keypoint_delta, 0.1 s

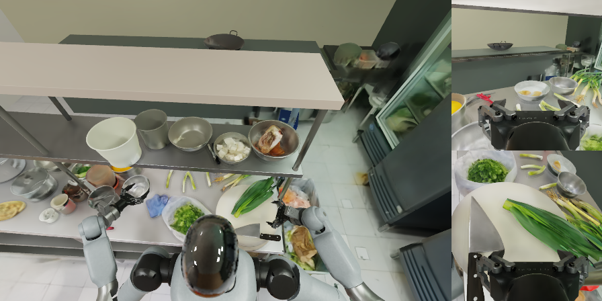R 233 1058 434, -47 77 42, 35 -28 90, 102. L -463 1007 558, 44 27 86, 89 -1 -45, 102. Camera 1249, 0 77 63, 100 0 0

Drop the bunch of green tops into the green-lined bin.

R470499513528516480491509489
